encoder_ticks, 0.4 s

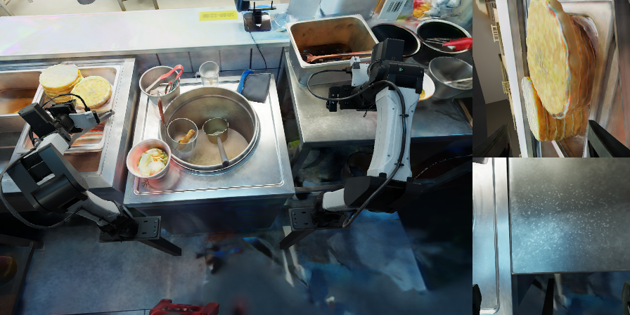R joints -14 77 98 -84 -7 -10, 273 -386 386, 45 2 -89, -3 -100 -4, 98. L joints 35 89 51 11 31 103, 409 524 269, 92 3 -38, -38 -4 -92, 52. Camera -188 -34 968, 46 -2 -89, -6 -100 -1
1889,2927,3161,1088,1966,1932,98,2450,3055,2631,2172,2397,3217,52

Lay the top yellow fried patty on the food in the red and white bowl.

1889,2927,3161,1088,1966,1932,98,2460,3070,2627,2184,2434,3250,52
